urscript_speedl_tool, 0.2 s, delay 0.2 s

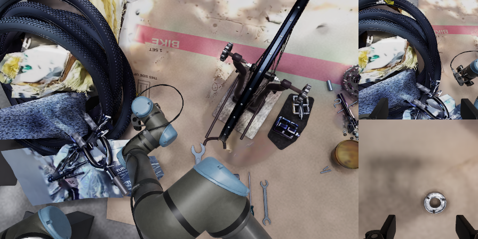R -218 1145 233, 3 100 1, -21 0 98, 73. L -557 466 144, 14 87 47, 96 -1 -26, 87. Camera 1217, -12 97 21, 99 12 0

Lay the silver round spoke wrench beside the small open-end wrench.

speedl(in_tool([0.000, -0.003, 0.000, 0.00, 0.00, 0.00]), a=5) # right
rq_move(44) # right
speedl(in_tool([0.000, 0.000, 0.000, 0.00, 0.00, 0.00]), a=5) # left
rq_move(1) # left
